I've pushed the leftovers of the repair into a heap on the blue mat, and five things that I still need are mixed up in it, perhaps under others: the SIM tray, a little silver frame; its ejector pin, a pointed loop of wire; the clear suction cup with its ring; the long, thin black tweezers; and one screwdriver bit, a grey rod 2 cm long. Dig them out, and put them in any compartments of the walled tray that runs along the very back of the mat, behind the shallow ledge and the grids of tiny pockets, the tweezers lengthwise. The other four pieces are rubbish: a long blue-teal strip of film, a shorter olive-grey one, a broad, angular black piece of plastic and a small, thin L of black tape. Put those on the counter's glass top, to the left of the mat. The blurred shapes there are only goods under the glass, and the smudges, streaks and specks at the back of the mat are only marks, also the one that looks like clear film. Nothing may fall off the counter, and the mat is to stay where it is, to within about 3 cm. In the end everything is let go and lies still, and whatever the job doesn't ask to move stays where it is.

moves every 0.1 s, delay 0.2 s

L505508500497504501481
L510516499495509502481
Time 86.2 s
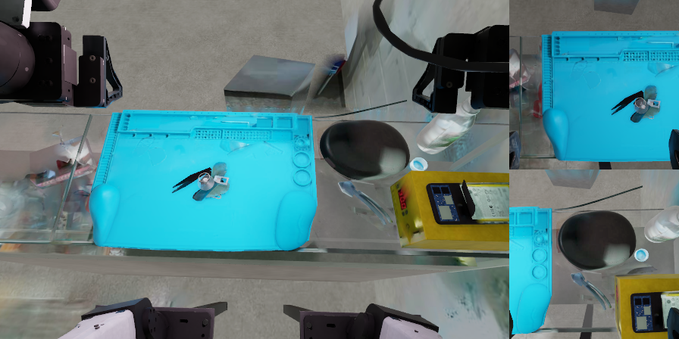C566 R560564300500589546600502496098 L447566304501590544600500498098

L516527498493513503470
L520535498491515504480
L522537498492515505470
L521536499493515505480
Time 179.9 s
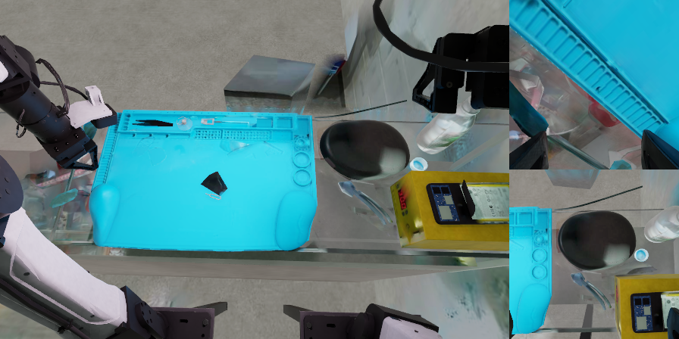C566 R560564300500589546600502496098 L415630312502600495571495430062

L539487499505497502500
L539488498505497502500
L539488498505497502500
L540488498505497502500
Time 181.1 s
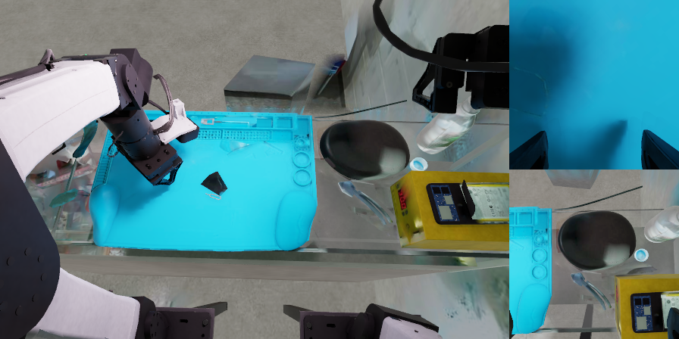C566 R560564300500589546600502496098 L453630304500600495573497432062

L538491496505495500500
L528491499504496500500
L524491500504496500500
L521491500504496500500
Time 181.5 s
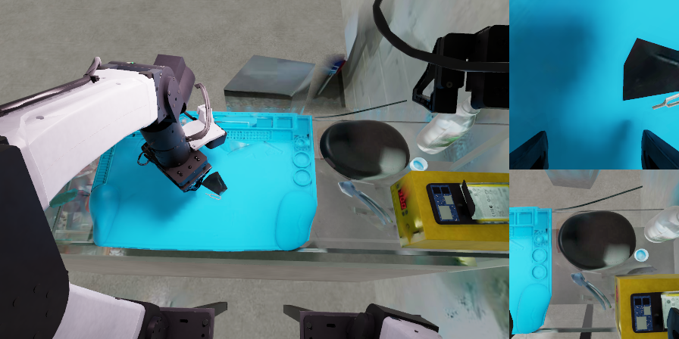C566 R560564300500589546600502496098 L468630301499600496574498433062

L520491500504497500500
L519491500504498500500
L515491501504499499500
L513491502504499499500
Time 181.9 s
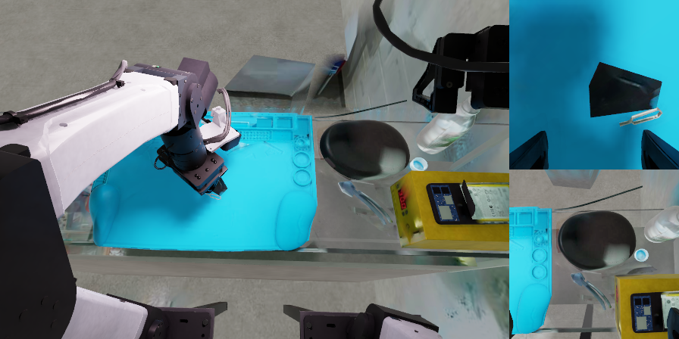C566 R560564300500589546600502496098 L474630300499600496576499435062

L512491502504499499500
L512491501504499500500
L513491501504500500500
L511491502504500499500
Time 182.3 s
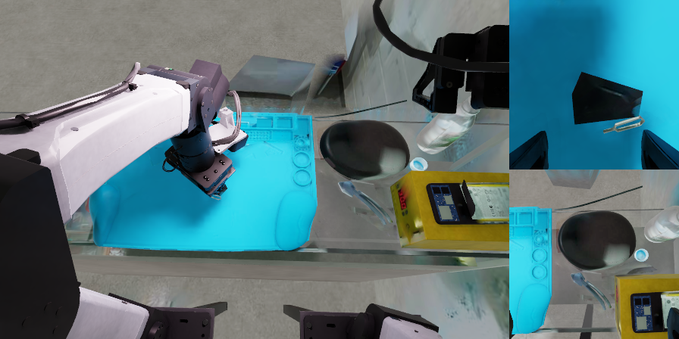C566 R560564300500589546600502496098 L477630299499600497577499437062

L508491503504500499500
L505491504504500499500
L504491504503501500500
L504491504503501500500
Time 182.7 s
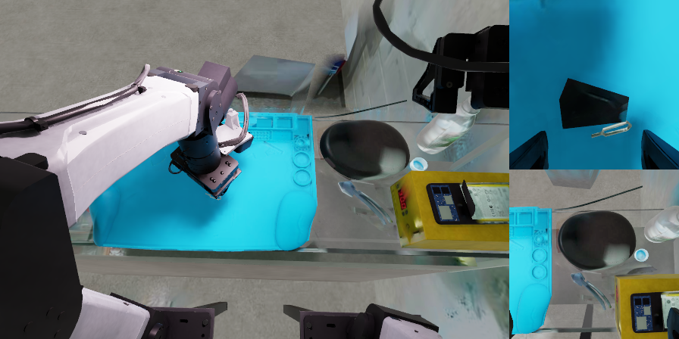C566 R560564300500589546600502496098 L479630299499600497578499437062

L504491503503501500500
L503492504503501500500
L502492504503501500500
L501493504
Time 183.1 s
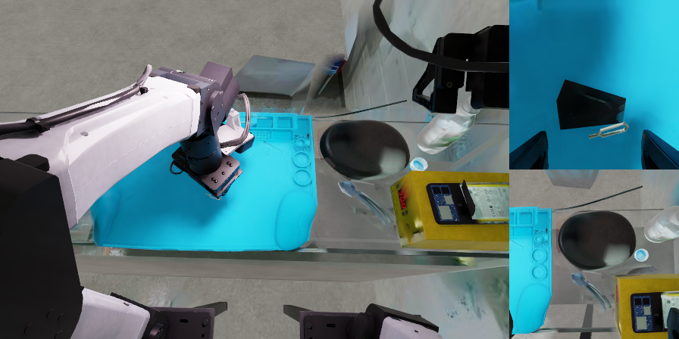C566 R560564300500589546600502496098 L480629298499600497578499437062

L500495503
L499498501
hold
hold
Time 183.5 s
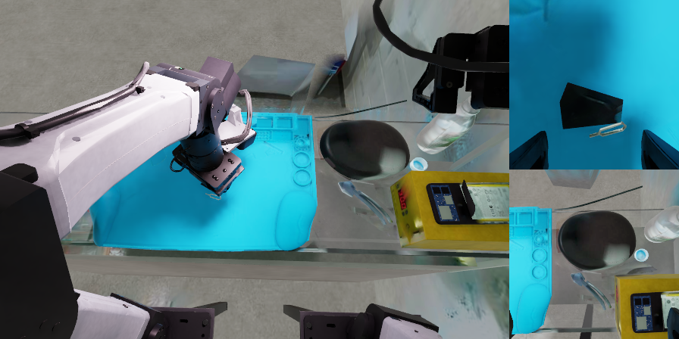C566 R560564300500589546600502496098 L481627299500600500578500437062

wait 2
L499507499
L498513499
L497517499
L497519497
L497518498
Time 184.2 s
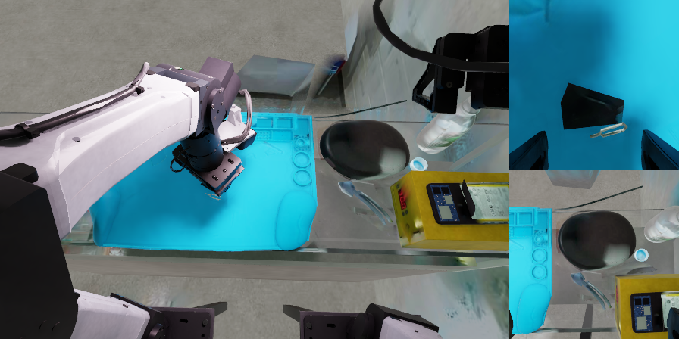C566 R560564300500589546600502496098 L481628299500600500578500437062

L498518499
L498518500
L499519499
L498518498
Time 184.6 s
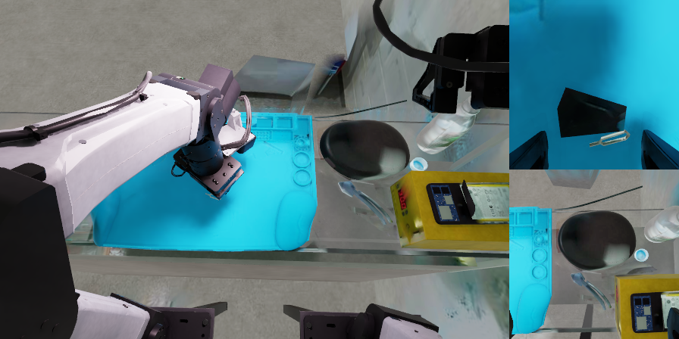C566 R560564300500589546600502496098 L481630299500600501578501437062

L498518498
L498517497
L498516497
L497514496497500501500
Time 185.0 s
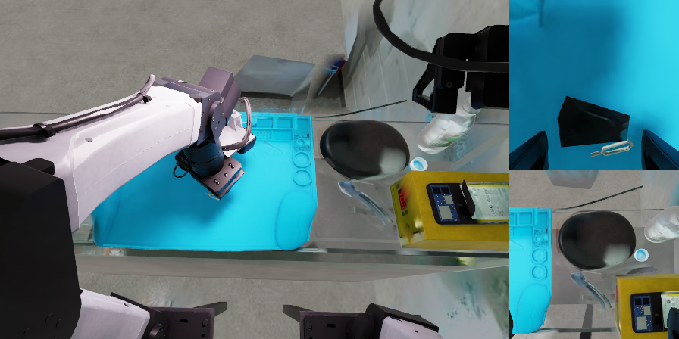C566 R560564300500589546600502496098 L481632300500600502578501437062

L497513495497500501500
L497513495497500501500
L497513495497500501500
L498511496497500501500
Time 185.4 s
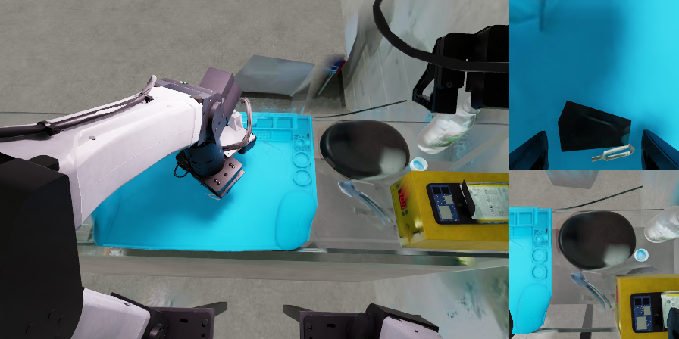C566 R560564300500589546600502496098 L481633300500600502578501437062

L499506498
L499502500
hold
hold
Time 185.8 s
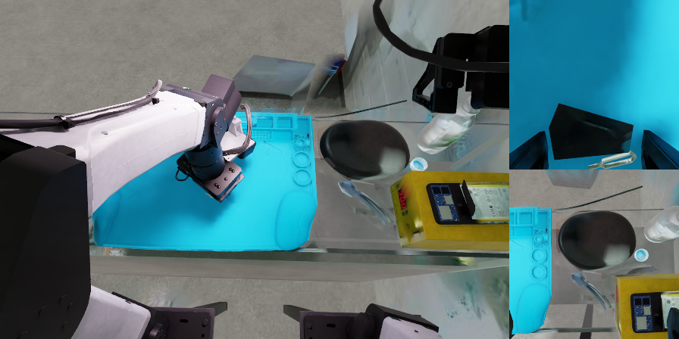C566 R560564300500589546600502496098 L480636299499600500578500437062

L499501500500500500481
L499501500500500500481
L498501501500500500490
L499500500500500500495
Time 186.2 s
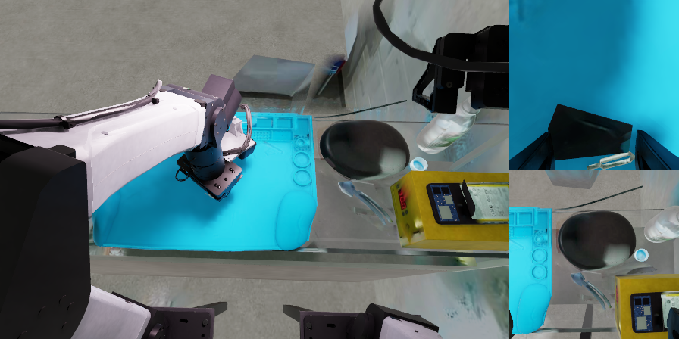C566 R560564300500589546600502496098 L481636299500600499577500437052

L499500500500500500495
L499500500500500500495
L499495502500500500505
L500490503
L500480502
L500469500
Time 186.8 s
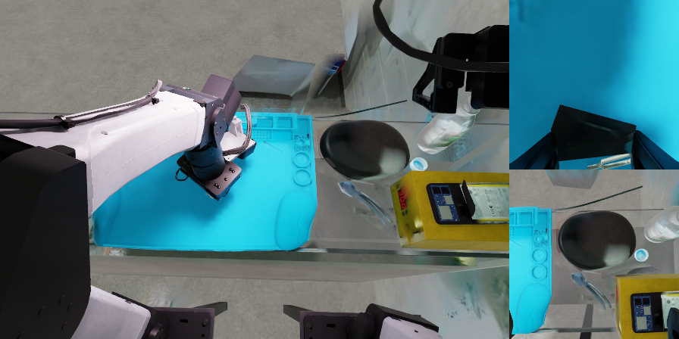C566 R560564300500589546600502496098 L481636299500600499577500436049

L502470500
L503475500
L502482499
L503486499
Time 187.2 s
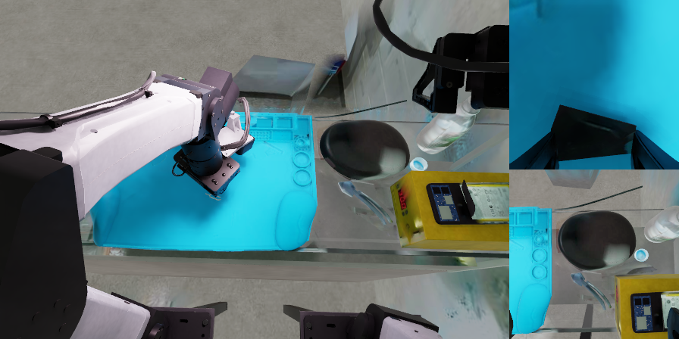C566 R560564300500589546600502496098 L480632299499600499577500437049

L503486501
L504486502
L504487503
L503491502
